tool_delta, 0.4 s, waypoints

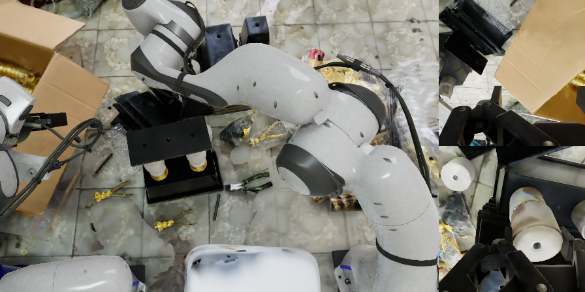R -98 942 600, 24 96 10, -37 0 93, 56. L -396 739 347, -2 88 48, -100 2 -8, 88. Camera 1134, -2 93 36, 100 2 0

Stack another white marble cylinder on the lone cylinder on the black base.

R501499509501500500460 L500500500
